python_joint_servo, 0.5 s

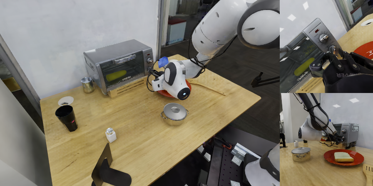R joints -7 32 -14 -118 -158 131 31, 671 -313 113, 78 -59 -18, -57 -58 -58, 34. Camera 324 431 615, 39 -65 -65, -86 -51 0
arm.servo_j([-0.119, 0.554, -0.245, -2.062, -2.757, 2.290, 0.544])
arm.gripper.move(0.034)

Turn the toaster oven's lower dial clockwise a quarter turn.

arm.servo_j([-0.118, 0.555, -0.249, -2.046, -2.758, 2.319, 0.538])
